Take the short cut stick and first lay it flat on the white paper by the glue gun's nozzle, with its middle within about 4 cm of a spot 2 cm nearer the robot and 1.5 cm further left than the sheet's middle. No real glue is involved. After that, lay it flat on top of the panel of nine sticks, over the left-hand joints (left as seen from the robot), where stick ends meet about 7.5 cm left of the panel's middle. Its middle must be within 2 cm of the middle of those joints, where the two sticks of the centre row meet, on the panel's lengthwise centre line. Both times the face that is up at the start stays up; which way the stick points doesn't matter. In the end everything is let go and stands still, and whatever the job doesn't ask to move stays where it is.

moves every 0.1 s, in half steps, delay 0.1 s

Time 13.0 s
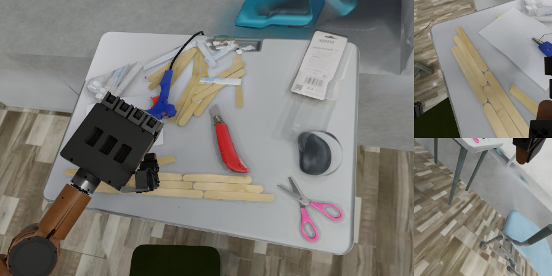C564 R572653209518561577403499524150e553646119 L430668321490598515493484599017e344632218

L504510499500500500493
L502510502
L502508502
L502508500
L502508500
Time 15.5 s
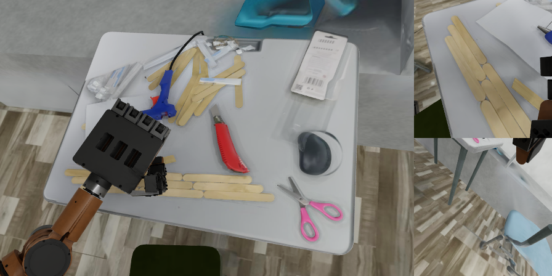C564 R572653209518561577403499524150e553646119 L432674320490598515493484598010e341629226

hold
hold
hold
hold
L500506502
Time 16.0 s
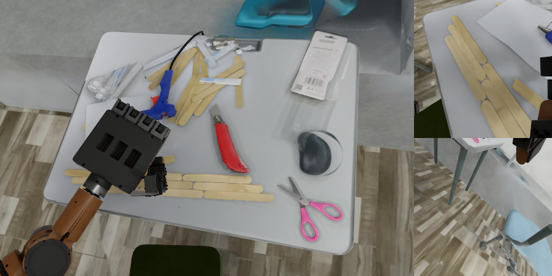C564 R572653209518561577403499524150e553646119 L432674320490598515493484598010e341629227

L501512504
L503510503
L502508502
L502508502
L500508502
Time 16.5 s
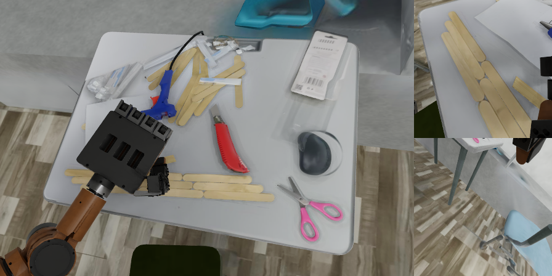C564 R572653209518561577403499524150e553646119 L433677321490598515493484598010e341627228

L500506502
L500506502
L502506502
L502506502
L500504502
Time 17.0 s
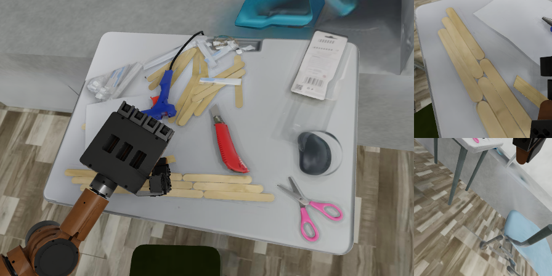C564 R572653209518561577403499524150e553646119 L433679321490598515493484598010e342626230

L500504502
hold
L500502500
L500504500
L500504500e500490510
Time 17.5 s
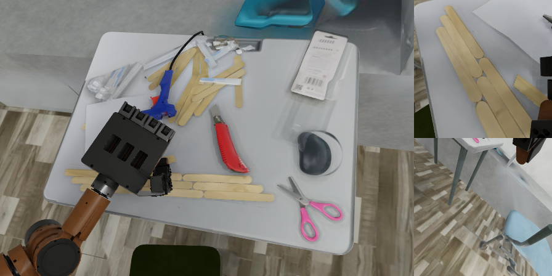C564 R572653209518561577403499524150e553646119 L433680321490598515493484598010e342625231

L500504500
L500504500
L500506500
L500506500
L500506500
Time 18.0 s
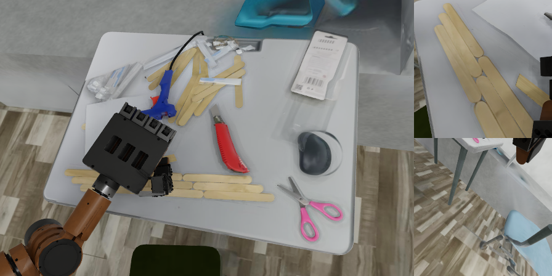C564 R572653209518561577403499524150e553646119 L433681322490598515493484598009e343623232

L500504500
L500500500
L500500500
L500494500
L500492500
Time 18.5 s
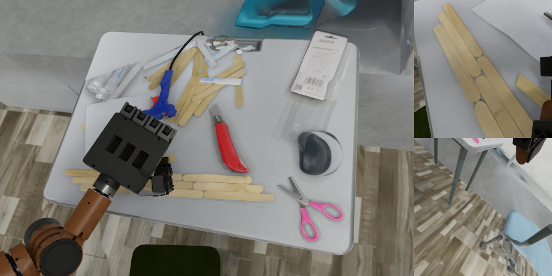C564 R572653209518561577403499524150e553646119 L433680322490598515493484598010e343623232

hold
hold
hold
L487500499502506500500
L475500499506514499500
L469504499506516501500
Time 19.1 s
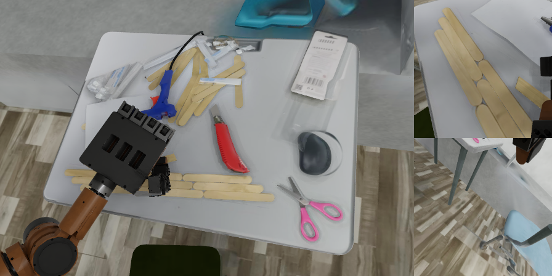C564 R572653209518561577403499524150e553646119 L432679322491598517496483598010e338626233

L473502500506512501500
L475502499502512500500
L473502500500514502500
L471502500502514502500
L475502499502512500500
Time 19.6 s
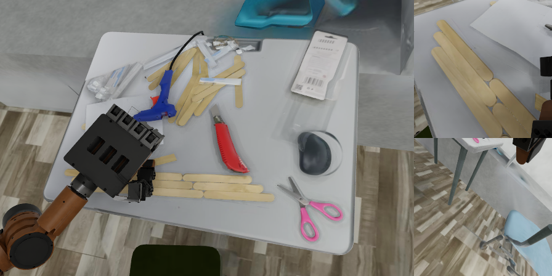C564 R572653209518561577403499524150e553646119 L425679321494598521509480598009e323632237

L478500501500508502500
L480500502500506502500
L482500500
L482500500500504500500
L484502500
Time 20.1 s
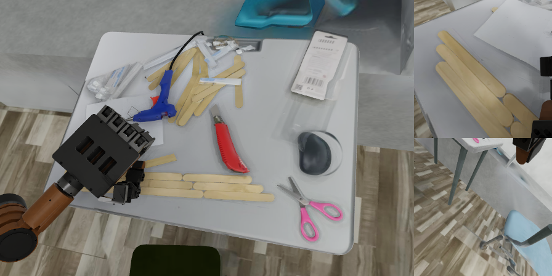C564 R572653209518561577403499524150e553646119 L420679321495598521516480597009e313632242

L486500501500504502500
L492502500
L490500502
L490500500502502500500
L492500500500504500500
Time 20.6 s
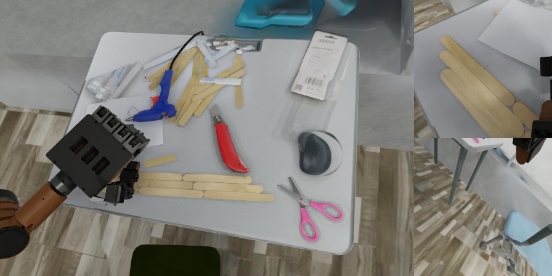C564 R572653209518561577403499524150e553646119 L417680321495598521518480596009e308631244

L492500500
L492498502
L494500499500502500500
L494500499
L494500501
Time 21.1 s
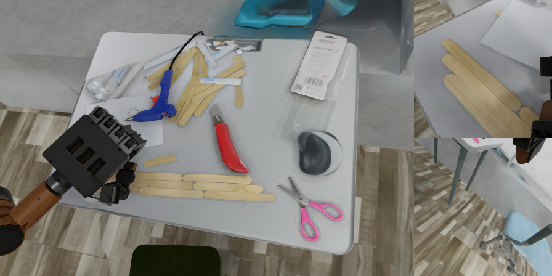C564 R572653209518561577403499524150e553646119 L415680321496598521520480596009e305630245

L494502501
L496500499500502500500
L496500499
L494500501
L494500501500502500500
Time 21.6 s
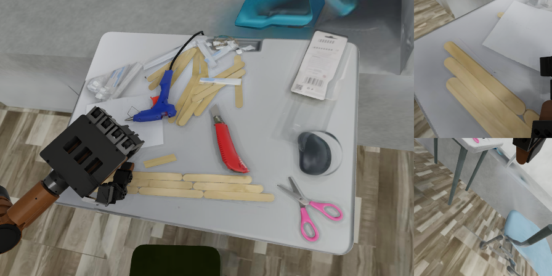C564 R572653209518561577403499524150e553646119 L413680321496598521521480596009e303629246

L496500499
L496500501
L496500499
L494500499500502500500
L496500501
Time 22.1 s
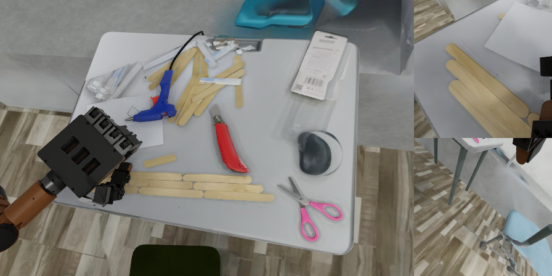C564 R572653209518561577403499524150e553646119 L412680321496598521523480595009e302629247

hold
hold
hold
hold
L500488500500500500513
L500476500500500500513
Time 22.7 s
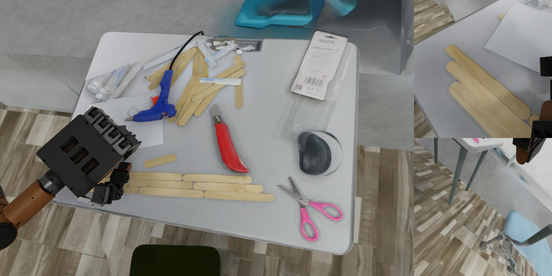C564 R572653209518561577403499524150e553646119 L412679321496598521523480595014e302628247

L510484500500496500491
L523494501500492500487
L531498499498492498500
L529496500498492498500
L529494500500492498500
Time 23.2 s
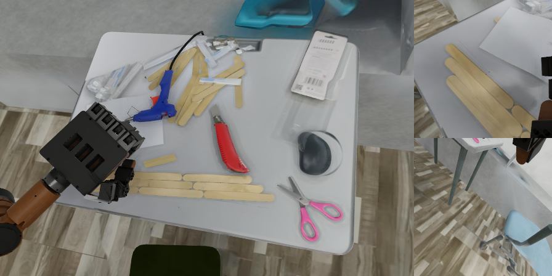C564 R572653209518561577403499524150e553646119 L416676321494598521518480596011e308632243

L530496497498492498500
L529496500498492498500
L525496501498494498500
L520500500500494500500
L520502500500494500500
